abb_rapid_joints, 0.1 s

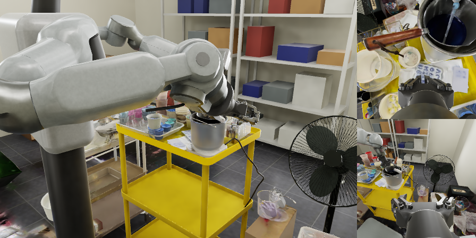R joints 42 -55 -64 124 54 -32 -52, 297 -447 274, 76 31 -57, 40 -92 3, 89. L joints 152 83 -91 -51 -44 24 56, 590 -24 41, -2 -25 -97, -100 10 -1, 12. Camera -266 -900 536, 60 73 -34, 77 -63 0
T_ROB_R: MoveAbsJ [42.3,-54.7,-64.5,124.4,54.3,-32.0,-52.3], vmax, fine, tool0;
T_ROB_R: g_MoveTo 89.4;
T_ROB_L: MoveAbsJ [151.7,82.7,-91.3,-51.1,-43.8,24.4,56.1], vmax, fine, tool0;
T_ROB_L: g_MoveTo 11.8;

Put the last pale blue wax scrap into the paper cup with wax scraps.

T_ROB_L: MoveAbsJ [152.3,82.9,-91.5,-50.8,-44.0,24.6,55.8], vmax, fine, tool0;
T_ROB_L: g_MoveTo 11.9;
